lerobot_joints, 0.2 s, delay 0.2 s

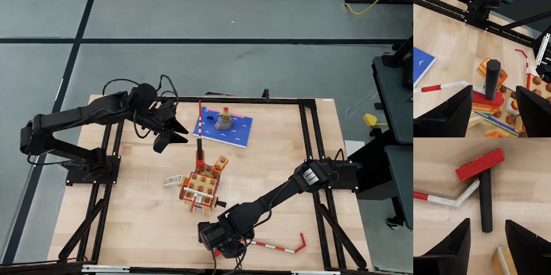R joints 31 130 112 -61 -1 -66, -247 -34 88, -12 17 -98, -9 98 18, 28. L joints 18 69 68 -35 24 -11, 36 97 305, -18 -83 -53, -92 -5 39, 37. Camera -307 13 1034, 42 1 -91, 2 -100 0
{"right_j1.pos": 30.8, "right_j2.pos": 129.5, "right_j3.pos": 112.2, "right_j4.pos": -60.8, "right_j5.pos": -0.7, "right_j6.pos": -65.6, "right_grip.pos": 35, "left_j1.pos": 18.4, "left_j2.pos": 68.7, "left_j3.pos": 67.9, "left_j4.pos": -34.7, "left_j5.pos": 24.5, "left_j6.pos": -10.7, "left_grip.pos": 47}

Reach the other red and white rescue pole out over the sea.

{"right_j1.pos": 30.1, "right_j2.pos": 130.6, "right_j3.pos": 111.3, "right_j4.pos": -59.4, "right_j5.pos": -1.5, "right_j6.pos": -67.2, "right_grip.pos": 36, "left_j1.pos": 18.4, "left_j2.pos": 68.7, "left_j3.pos": 67.9, "left_j4.pos": -34.7, "left_j5.pos": 24.5, "left_j6.pos": -10.7, "left_grip.pos": 48}
